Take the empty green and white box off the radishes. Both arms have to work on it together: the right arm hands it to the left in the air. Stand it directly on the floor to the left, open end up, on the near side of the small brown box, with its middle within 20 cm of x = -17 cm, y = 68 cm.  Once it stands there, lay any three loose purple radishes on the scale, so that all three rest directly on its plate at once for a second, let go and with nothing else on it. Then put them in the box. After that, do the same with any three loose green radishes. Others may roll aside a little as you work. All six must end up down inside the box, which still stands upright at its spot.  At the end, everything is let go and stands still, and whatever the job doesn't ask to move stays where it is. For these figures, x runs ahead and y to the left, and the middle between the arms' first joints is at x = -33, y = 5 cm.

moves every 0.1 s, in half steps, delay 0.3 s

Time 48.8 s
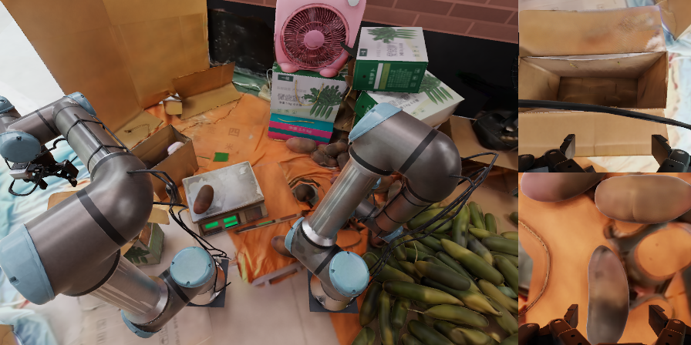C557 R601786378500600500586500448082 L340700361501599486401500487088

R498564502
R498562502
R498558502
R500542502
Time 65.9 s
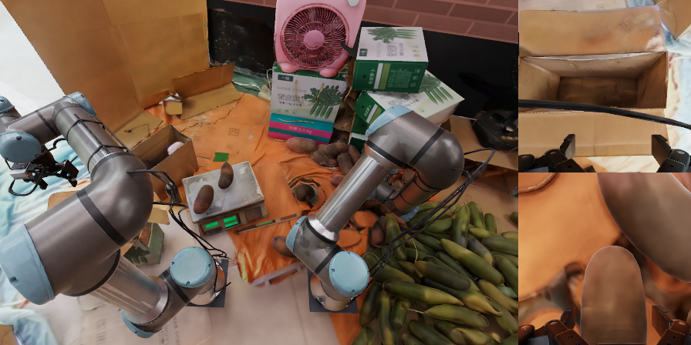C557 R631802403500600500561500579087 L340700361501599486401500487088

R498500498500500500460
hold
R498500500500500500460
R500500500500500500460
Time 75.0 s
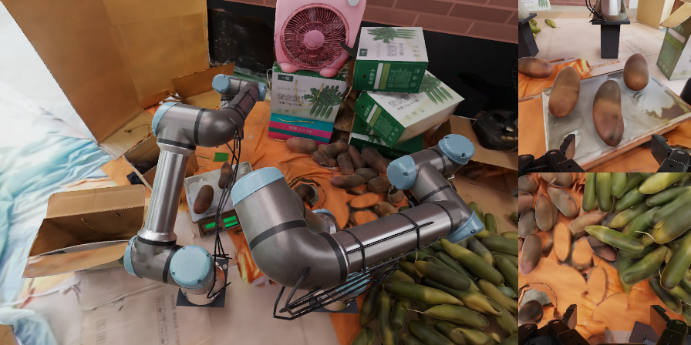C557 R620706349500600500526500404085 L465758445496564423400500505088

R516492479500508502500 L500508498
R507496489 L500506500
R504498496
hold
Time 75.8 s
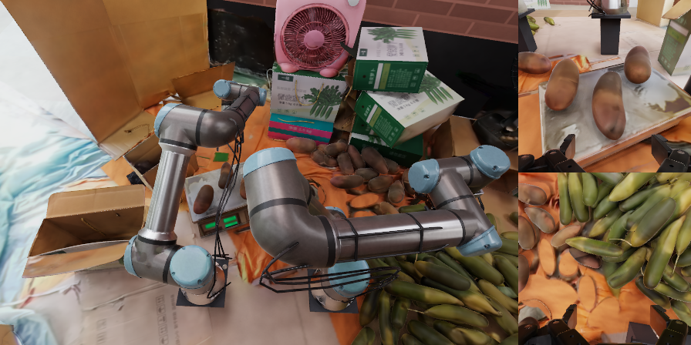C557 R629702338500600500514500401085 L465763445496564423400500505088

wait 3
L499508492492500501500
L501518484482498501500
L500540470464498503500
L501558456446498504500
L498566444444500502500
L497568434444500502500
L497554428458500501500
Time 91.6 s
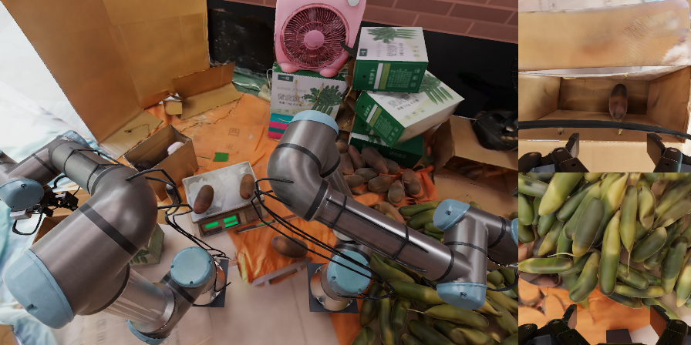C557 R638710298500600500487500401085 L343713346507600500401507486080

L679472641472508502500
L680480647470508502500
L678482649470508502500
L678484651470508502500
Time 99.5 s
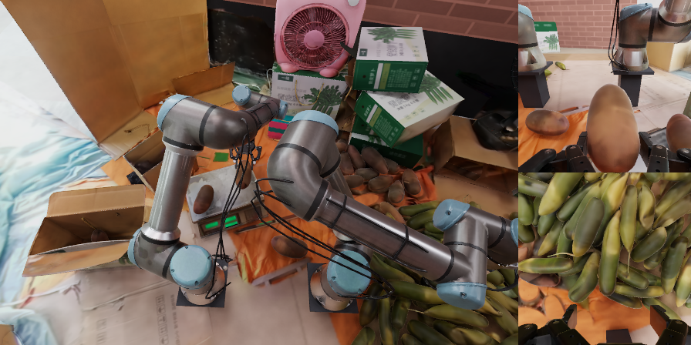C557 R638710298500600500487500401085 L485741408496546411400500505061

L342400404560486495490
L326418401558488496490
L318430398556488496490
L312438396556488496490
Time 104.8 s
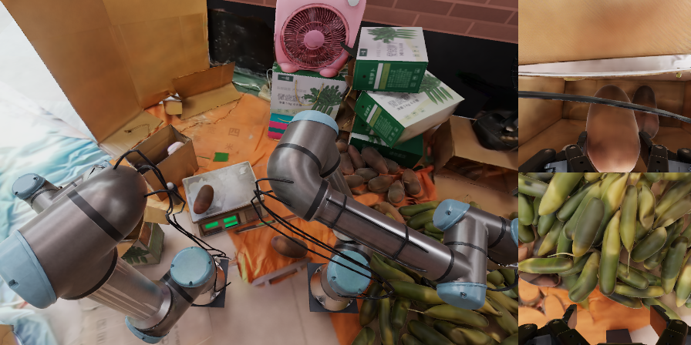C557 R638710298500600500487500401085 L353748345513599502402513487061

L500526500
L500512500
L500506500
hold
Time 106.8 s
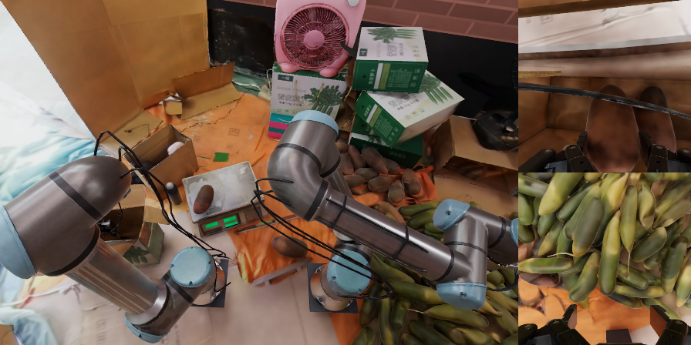C557 R638710298500600500487500401085 L353767344513599501402513487061

L500510500
L498510500
L498508500
L498508500
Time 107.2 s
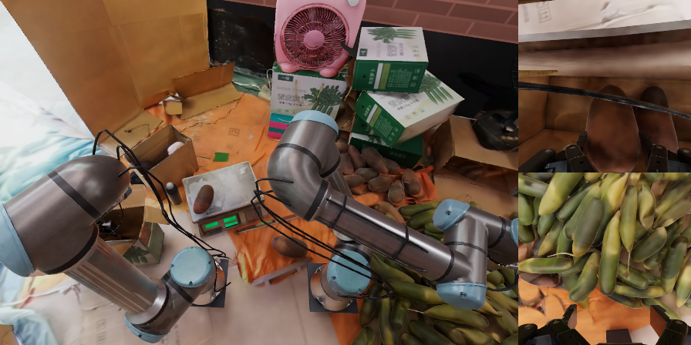C557 R638710298500600500487500401085 L353769344513599501402513487061

L500506500
L500506500
L500506500
L500506500
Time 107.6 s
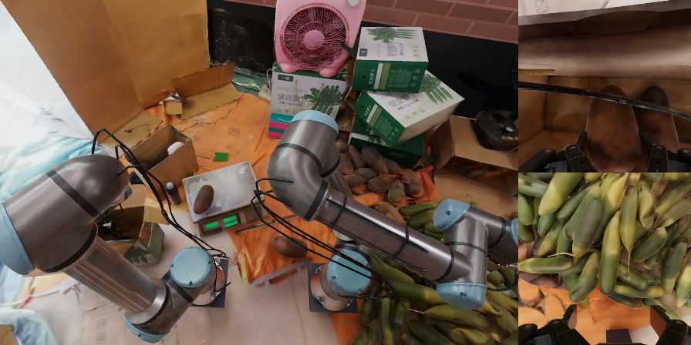C557 R638710298500600500487500401085 L353770345513599501402513487061

L500506500
L500506500
L500506500
L500508500
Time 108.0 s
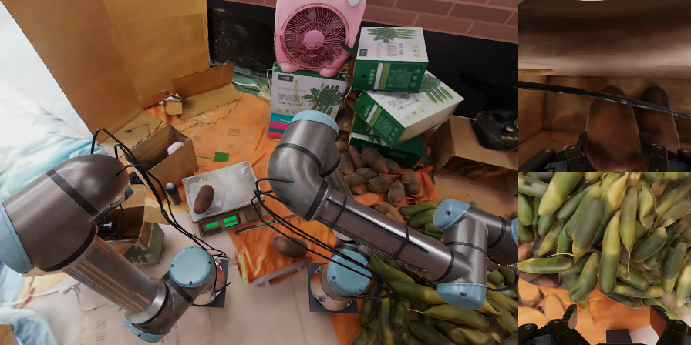C557 R638710298500600500487500401085 L353771345513599501402513487061

L500506500
hold
hold
hold
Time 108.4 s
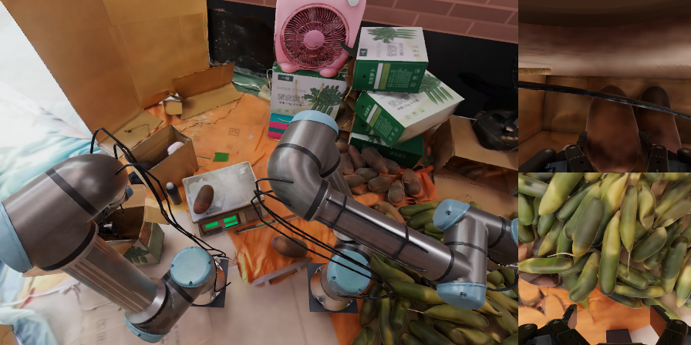C557 R638710298500600500487500401085 L353772345513599501402513487061

L500498500500500502523
L500498500500500502523
L500498500500500500523
L498498500500500500523
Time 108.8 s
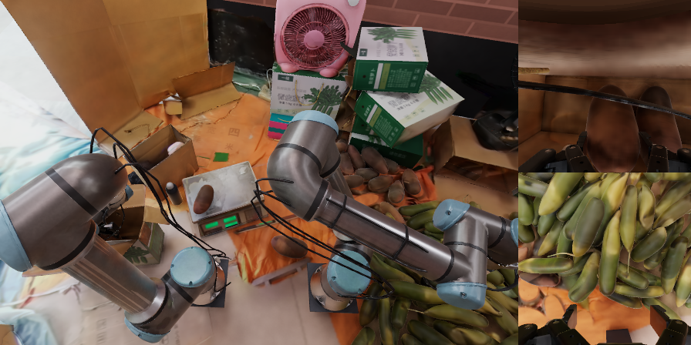C557 R638710298500600500487500401085 L353772345513599501402513487061

L498498500500500500519
hold
hold
hold
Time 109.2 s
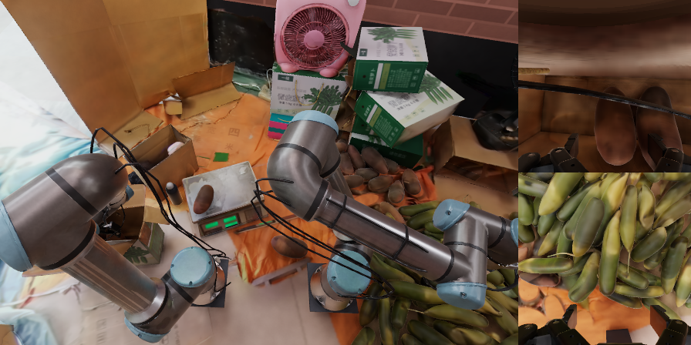C557 R638710298500600500487500401085 L353772344513599501402513487083

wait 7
L498482500
L496462498
L492426499
L488396499
L488358499
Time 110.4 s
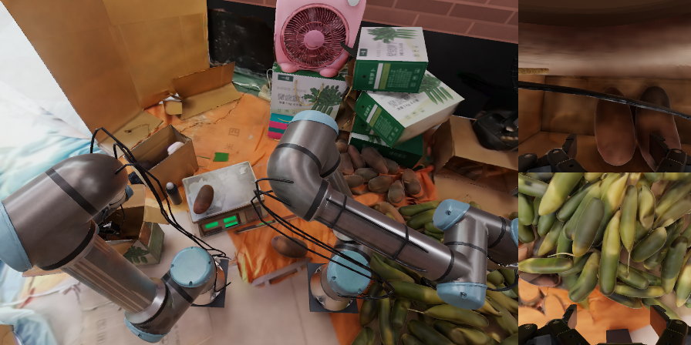C557 R638710298500600500487500401085 L353772344513599501402513487085

L492330499
L494304498
L498288498
L508282503
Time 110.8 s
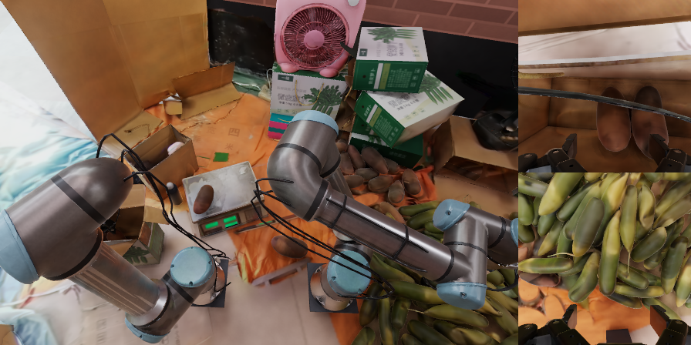C557 R638710298500600500487500401085 L352760344513599501402513487085

L519282507
L556302528
L590322547
L622352571498502500500
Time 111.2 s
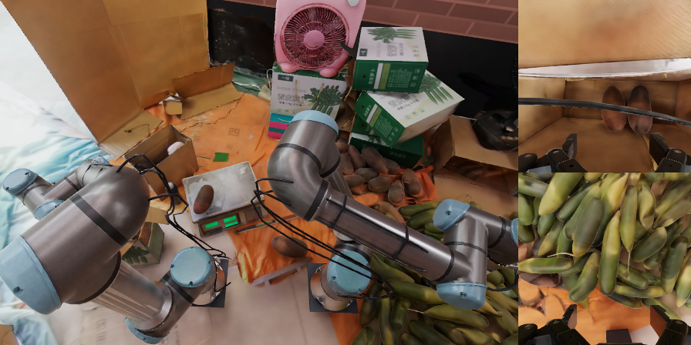C557 R638710298500600500487500401085 L351736345513599501402513487085

L643374589496502500500
L653404611488506503500
L656426627482508503500
L657448642474512506500
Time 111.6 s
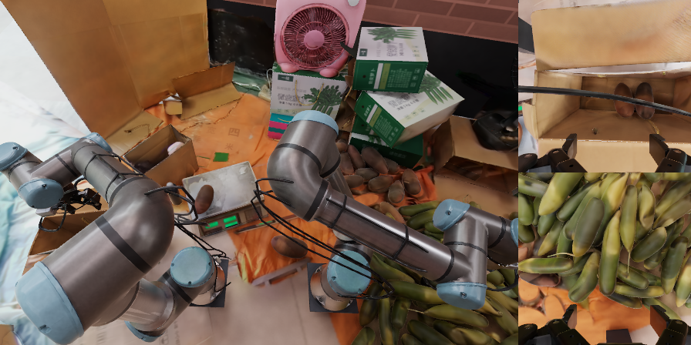C557 R638710298500600500487500401085 L360714350513599501402513487085

L656464653470514506500
L656474659467516509500
L655482663465518509500
L655486665463518509500
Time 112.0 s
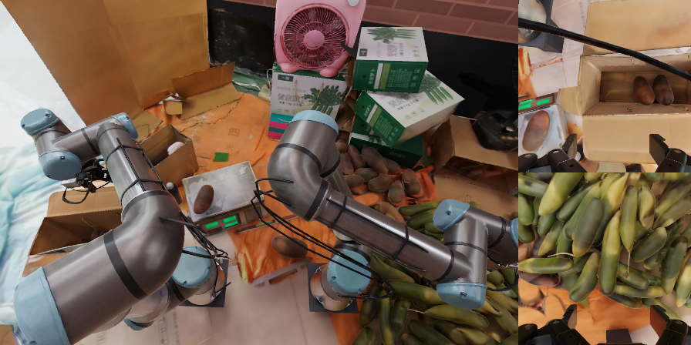C557 R638710298500600500487500401085 L378705364511599494401511490085

L655488667463518509500
L654498659461520509500
L654508649461520509500
L652532629457522509500
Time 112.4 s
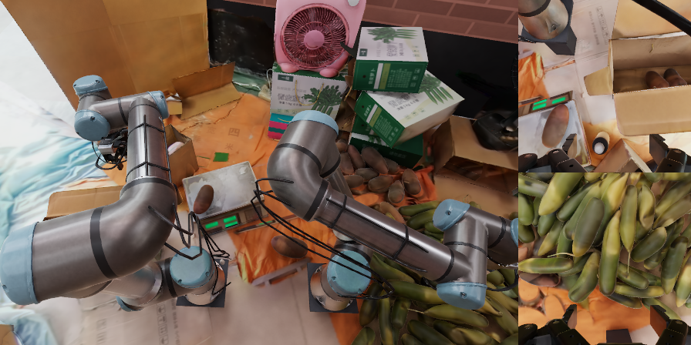C557 R638710298500600500487500401085 L396702384507598479400507495085

L649552611455522509500
L647584585451524512500
L643608565449524512500
L640634542447526512500
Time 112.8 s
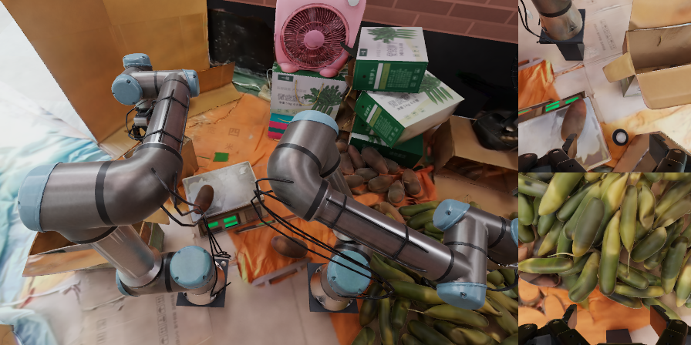C557 R638710298500600500487500401085 L414703402502593463400503503085

L636654524445528512500
L623666513447526512500
L611674504451524512500
L586674501461518509500
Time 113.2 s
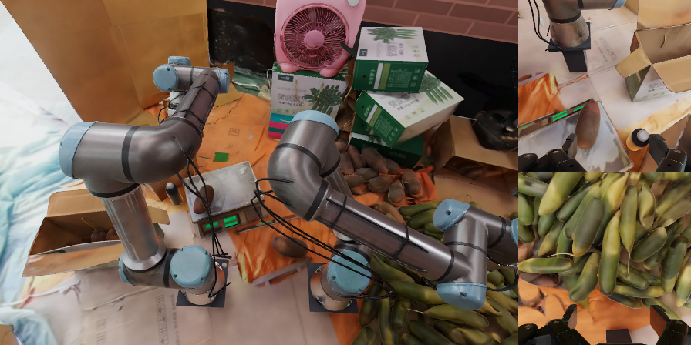C557 R638710298500600500487500401085 L431714411493583445401500513085

L568674499468514506500
L544670499480510504500
L528668498488506503500
L516644497492504503500
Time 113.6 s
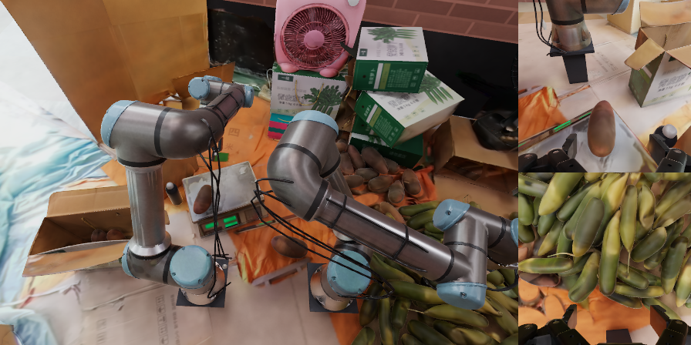C557 R638710298500600500487500401085 L444734412483570430403500523085

L508620495
L504582496
L502552498
L502528498
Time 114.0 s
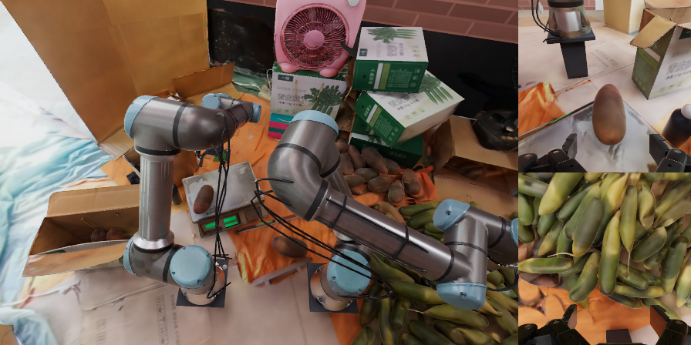C557 R638710298500600500487500401085 L449754412480565426403500526085

L502516498
L502508498
L500506498
hold
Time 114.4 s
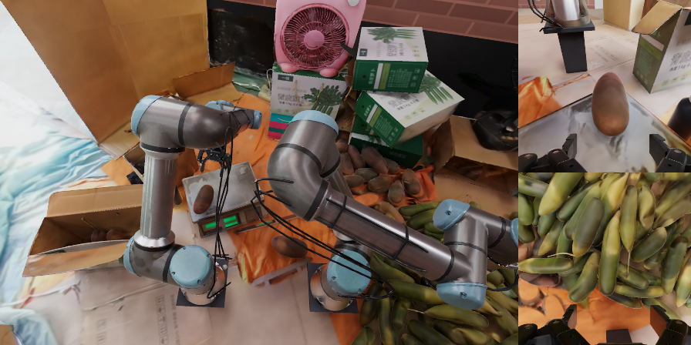C557 R638710298500600500487500401085 L449761412480564426403500526085

hold
hold
hold
hold
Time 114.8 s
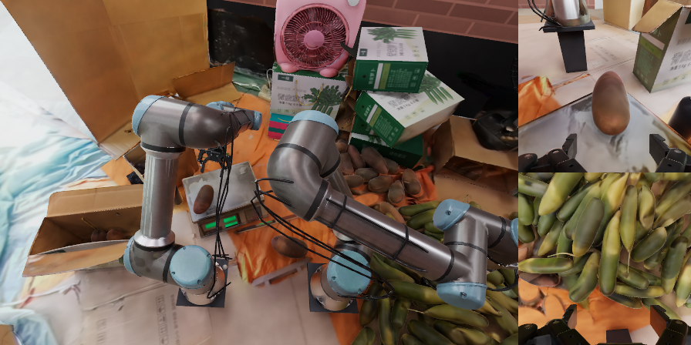C557 R638710298500600500487500401085 L449762412480564426403500526085

L498508494492498501500
L495516486484498503500
L490536473465496509500
L485552461449496512500
L480562447445496514500
L479566439447496514500
L479552433461498509500
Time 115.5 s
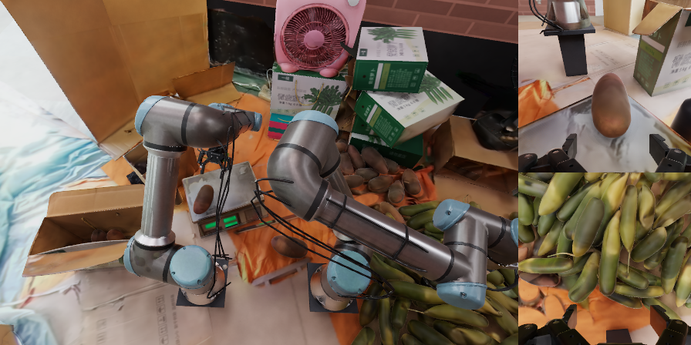C557 R638710298500600500487500401085 L448764410479558422403500526085

L481538429472498506500
L481522433484498503500
L483512437492498501500
L487506455
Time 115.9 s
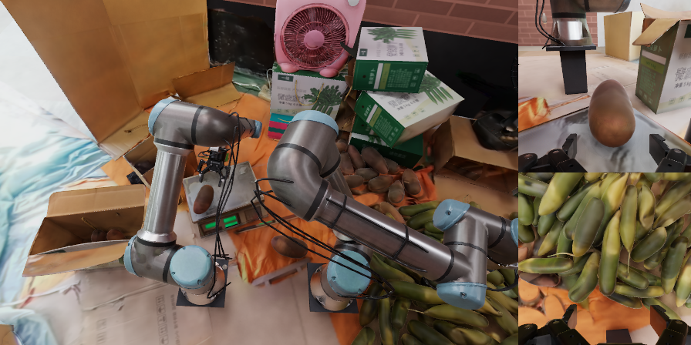C557 R638710298500600500487500401085 L446772403477539411403500525085

L492502471
L495498484500500500460
L498498494500500500460
L500498498500500500460
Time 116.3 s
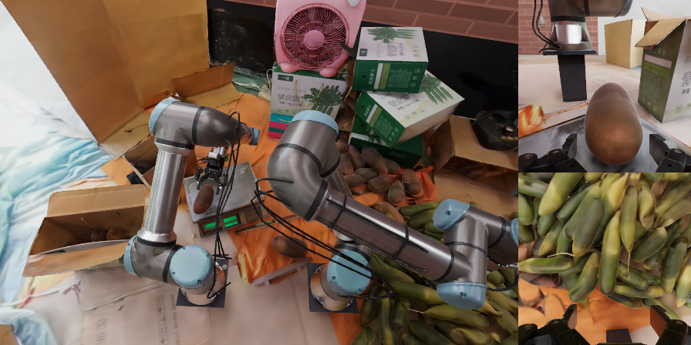C557 R638710298500600500487500401085 L444774396477534409403500524085

hold
L500496502500500500460
L500496502500500500460
L500498502500500500460
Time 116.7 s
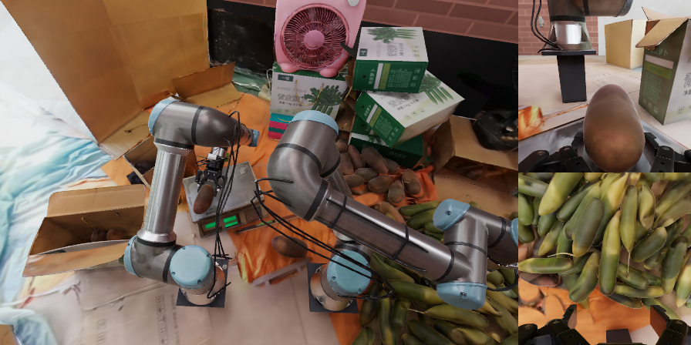C557 R638710298500600500487500401085 L444774394477534409403500524069

L500498500500500500460
hold
hold
hold
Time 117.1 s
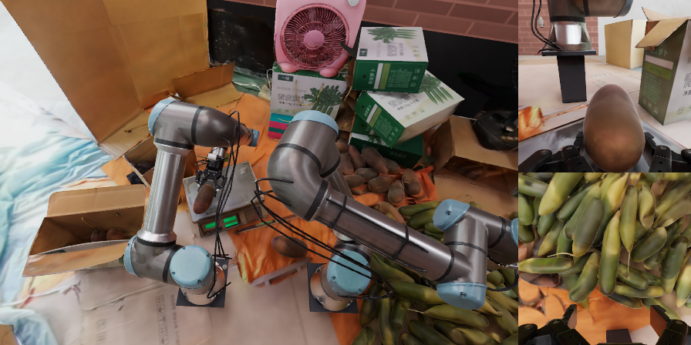C557 R638710298500600500487500401085 L444774394477534409403500524067

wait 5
L500480500
L500460500
L500416500
L500380500
L494350494506498500490
L487332487510496497490
L468322468528490496490
L448316450542484493490
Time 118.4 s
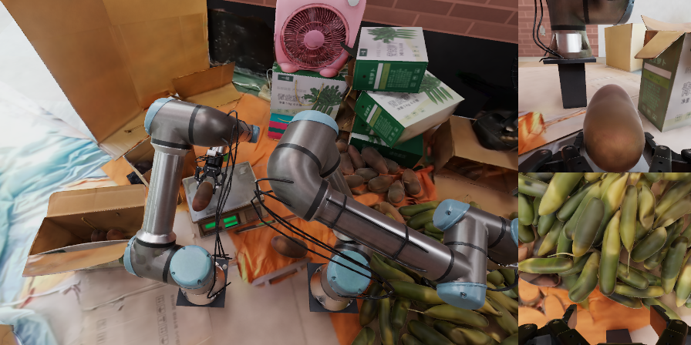C557 R638710298500600500487500401085 L444766395477534409403500524067

L433320433557480490490
L420324422569476487490
L415338412579472486490
L413350406585470486490
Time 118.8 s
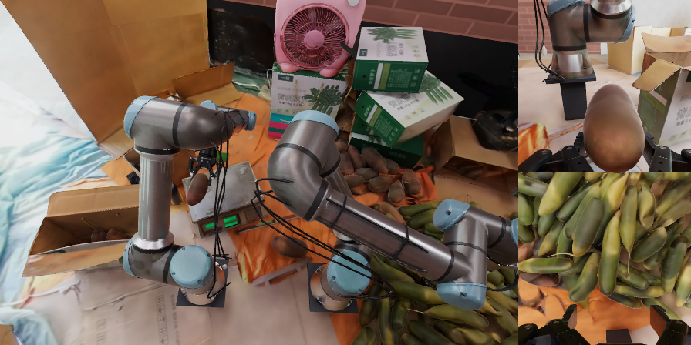C557 R638710298500600500487500401085 L440745392481543412402500521067

L412366400591468483490
L412376396595466483490
L412386396597466483490
L410390397597466483490
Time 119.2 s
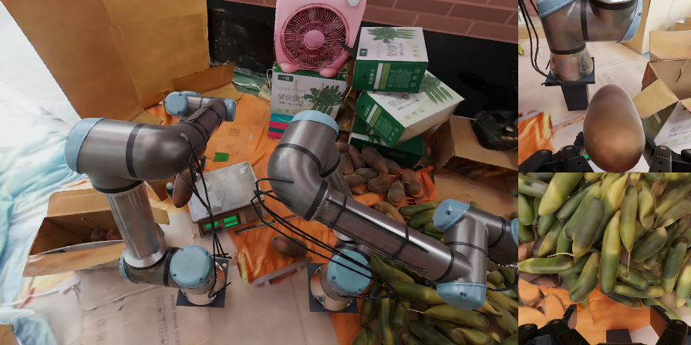C557 R638710298500600500487500401085 L430724382493569428400500510067

L402404399591468483490
L392416404585470486490
L375440409571476489490
L357458415560480491490
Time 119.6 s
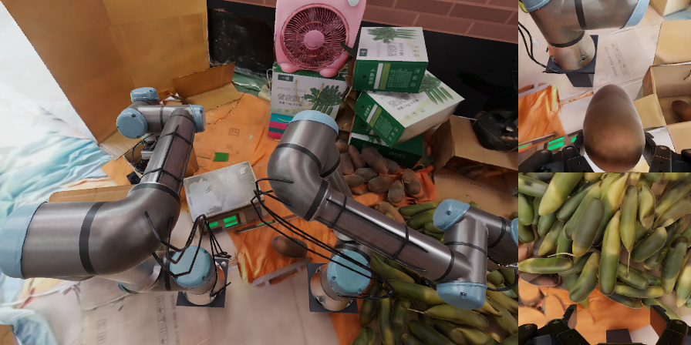C557 R638710298500600500487500401085 L420710370508592461400507497067

L336486422542486495490
L318508428528490496490
L310524432516494499490
L305536439510496499490
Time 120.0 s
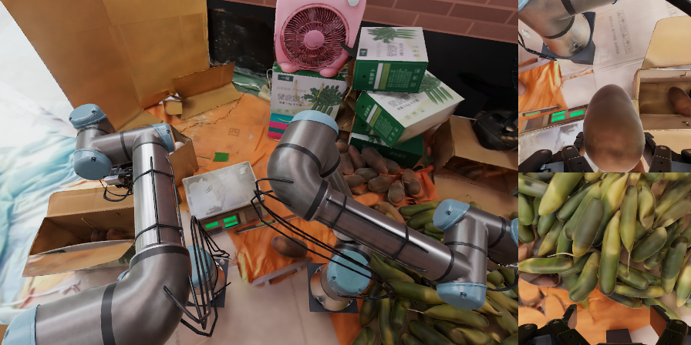C557 R638710298500600500487500401085 L405702359516598492402515489067

L336534450
L367530460
L410520473
L445512484
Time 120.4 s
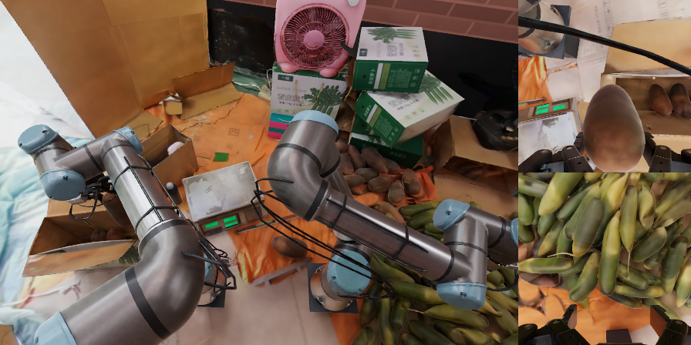C557 R638710298500600500487500401085 L383704351517598501402517487067

L469506492
L484504497
L492502499
L496500500
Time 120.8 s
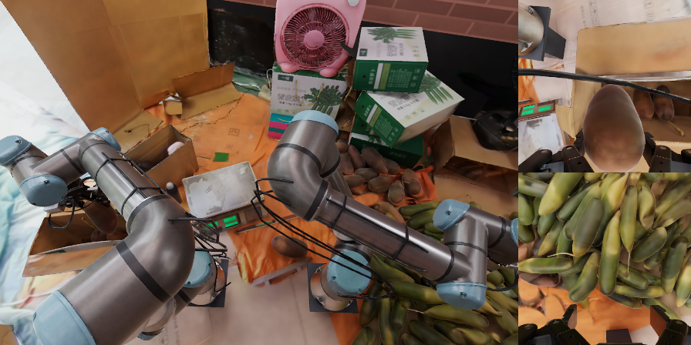C557 R638710298500600500487500401085 L371707347517598502402518487067

hold
hold
hold
hold
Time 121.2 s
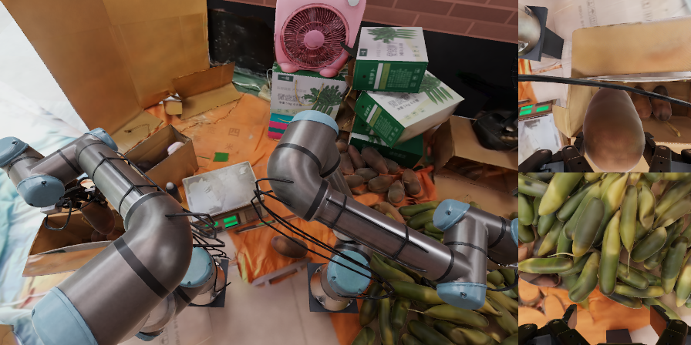C557 R638710298500600500487500401085 L369707346517598503402518487067

L506518502498500502490
L510538503498498504490
L512578501498498506490
L512612501498498506490
L510646501
L508672499
L506688500
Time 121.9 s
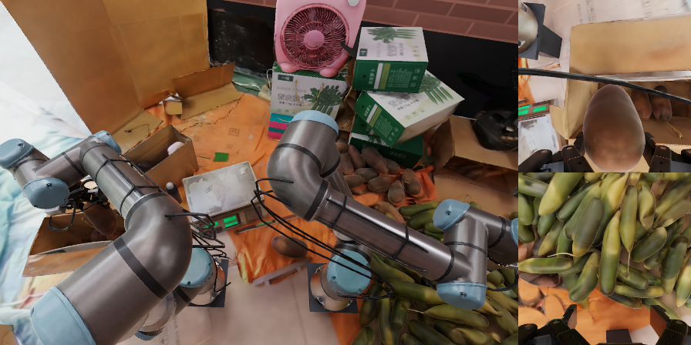C557 R638710298500600500487500401085 L370711347516599502402516487067

L506696498
L504696498
L504694496
L504664496
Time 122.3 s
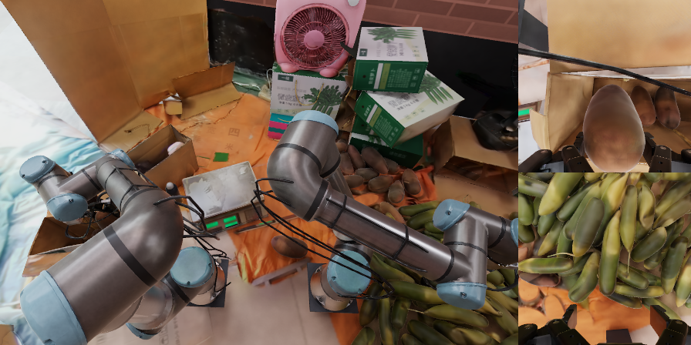C557 R638710298500600500487500401085 L370730347514599502402514486067

L504634496
L506590496
L504556496
L504530498
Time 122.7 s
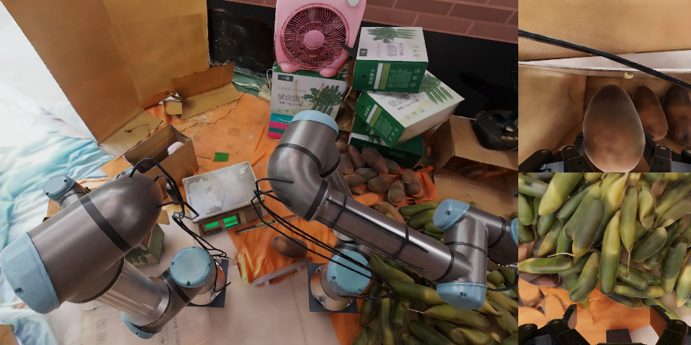C557 R638710298500600500487500401085 L370753347514599502402514486067

L502516498
L502508498
L502504498
L502502498
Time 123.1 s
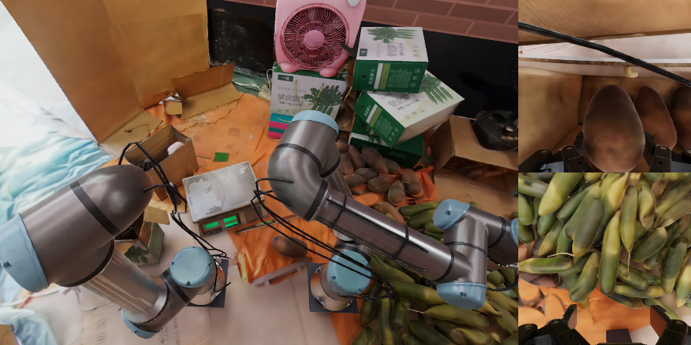C557 R638710298500600500487500401085 L371761347514599502402514486066

hold
L502508500
L500514500
L500518500
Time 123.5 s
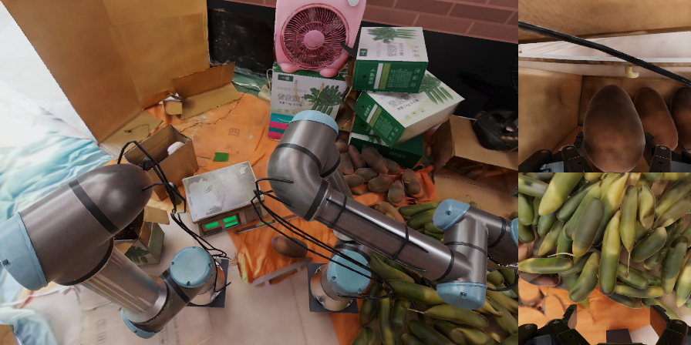C557 R638710298500600500487500401085 L371762347514599502402514486066

L500522500
L500518500
L500518500
L500516500
L500516500
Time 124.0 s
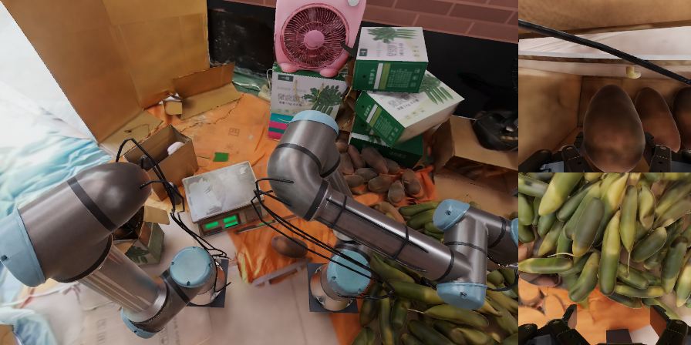C557 R638710298500600500487500401085 L371764347514599502402514486066

L500516500
L500514500
L498514500
L498512500
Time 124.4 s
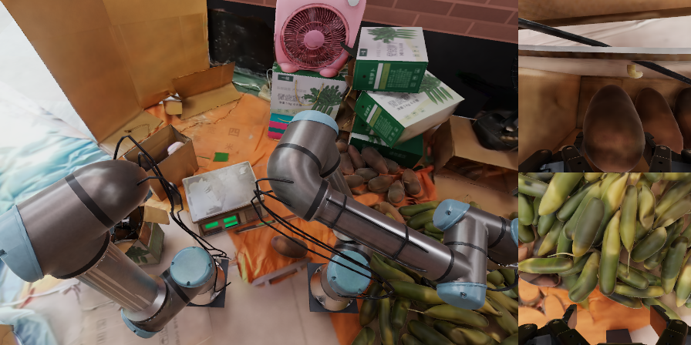C557 R638710298500600500487500401085 L371766347514599502402514486066

L498512500
L498510500
L500510500
L500508500
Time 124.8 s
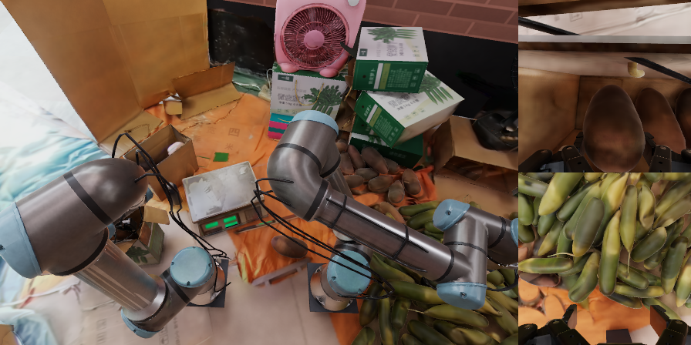C557 R638710298500600500487500401085 L371768347514599502402514486066

L500508500
L500508500
L498508500
L498508500
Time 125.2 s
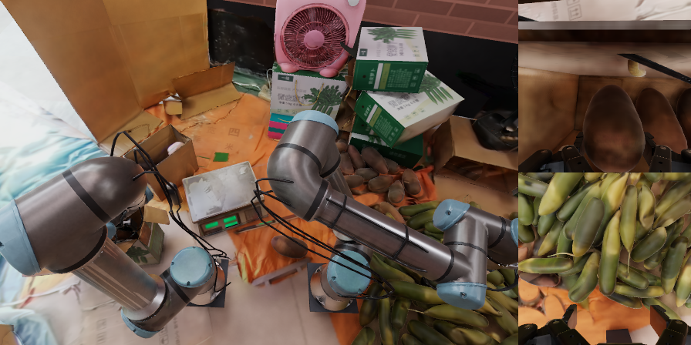C557 R638710298500600500487500401085 L371769347514599502402514486066

L498508500
L500506500
L500506500
L500506500
